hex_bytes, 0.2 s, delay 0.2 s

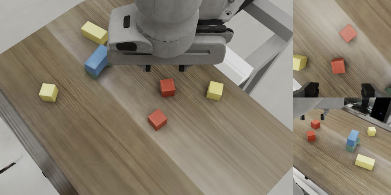R 33 457 294, 4 99 10, -100 3 2, 55. Camera 558, 0 90 44, 100 1 0

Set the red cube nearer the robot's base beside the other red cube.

8057F483C7DF83A7E047A
